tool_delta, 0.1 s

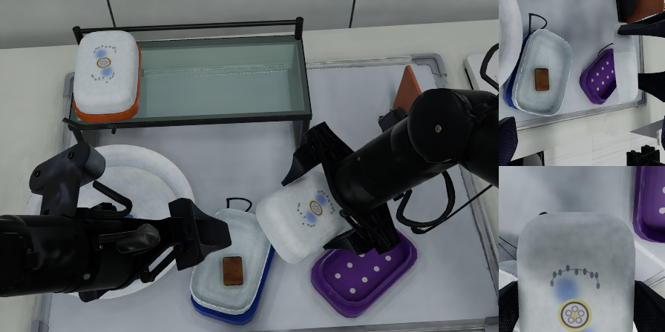R 67 583 300, -45 89 11, 52 36 -78, 76. L -75 509 221, 58 74 35, 78 -62 2, 100. Camera 729, -1 85 52, 100 1 0

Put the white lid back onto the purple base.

R529528511483518496496 L491492508510501542501
